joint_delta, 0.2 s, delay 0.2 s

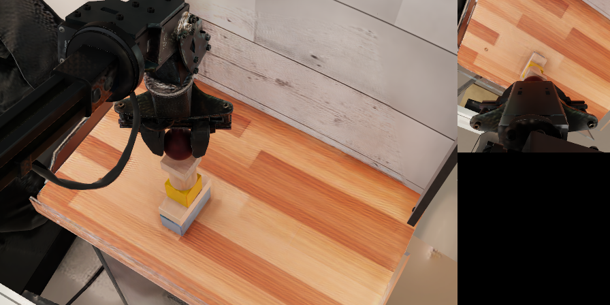R joints 10 -5 29 1 66 -21, 258 34 152, 1 0 -100, 48 -88 1, 31. Camera 29 -154 631, 43 25 -86, 50 -86 0

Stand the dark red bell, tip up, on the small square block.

R497509515502482496515
